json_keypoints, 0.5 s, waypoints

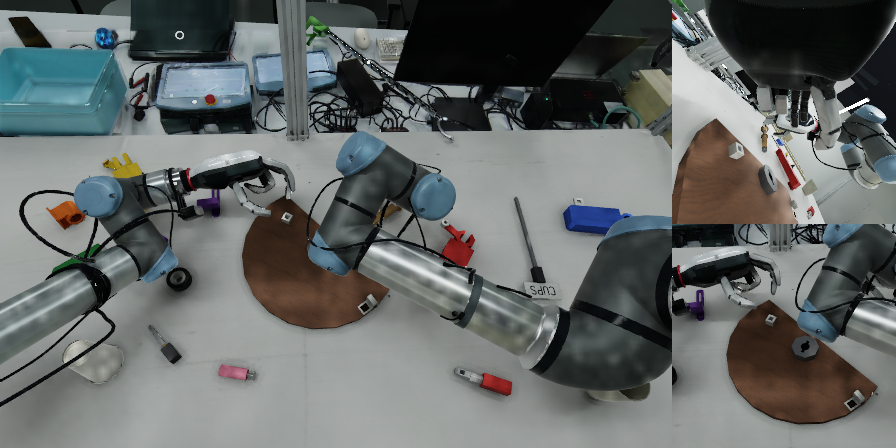R 728 -230 68, -4 -40 -92, 82 52 -26, 48, tips -29 104 194, -30 167 194, -52 159 185, -19 106 114, -62 116 85. L 652 40 162, -72 -65 24, -69 71 -15, 63, tips -65 -91 182, -64 -172 185, -84 -159 173, -37 -102 119, -79 -117 77. Camera 186 -29 844, 50 -7 -86, -6 -100 5
{"right": {"points": [733.1, -182.3, 177.8, 700.7, -247.5, 76.6, 756.1, -212.5, 59.1], "thumb": [-29.2, 104.2, 194.3], "index": [-29.7, 166.6, 194.5], "middle": [-51.5, 159.2, 184.9], "ring": [-18.5, 106.1, 113.8], "little": [-62.2, 116.1, 84.7]}, "left": {"points": [738.8, 117.9, 133.6, 623.5, 69.5, 156.0, 680.5, 10.6, 168.5], "thumb": [-65.5, -91.3, 182.5], "index": [-64.0, -172.4, 185.4], "middle": [-83.7, -159.0, 172.9], "ring": [-36.9, -101.9, 119.0], "little": [-79.5, -117.0, 76.9]}}

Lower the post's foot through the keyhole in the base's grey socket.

{"right": {"points": [719.6, -195.5, 150.2, 688.4, -260.0, 48.7, 741.2, -226.8, 31.9], "thumb": [-29.2, 104.0, 194.4], "index": [-29.7, 166.8, 194.5]}, "left": {"points": [738.8, 117.6, 133.6, 624.6, 68.3, 156.3, 679.3, 11.5, 168.4], "thumb": [-65.5, -90.9, 182.6], "index": [-64.0, -172.8, 185.5]}}
